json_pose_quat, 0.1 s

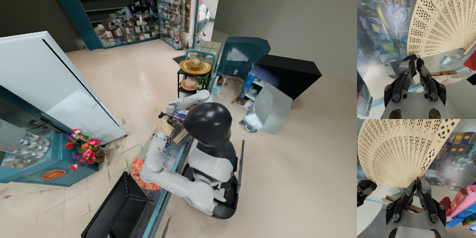R 465 -269 31, 12 18 -98, 1 -98 -18, 0. L 403 -79 11, 7 -35 -94, -1 -94 35, 0. Camera 84 307 1041, 25 -54 -80, -91 -41 -1
{"right": {"position": [0.465, -0.269, 0.031], "rotation": [0.089, -0.994, 0.001, -0.060], "gripper": 0.000}, "left": {"position": [0.403, -0.079, 0.011], "rotation": [0.176, 0.984, -0.001, 0.035], "gripper": 0.000}}

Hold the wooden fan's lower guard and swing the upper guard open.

{"right": {"position": [0.459, -0.274, 0.028], "rotation": [0.088, -0.995, 0.001, -0.056]}, "left": {"position": [0.403, -0.078, 0.009], "rotation": [0.174, 0.984, -0.001, 0.034]}}
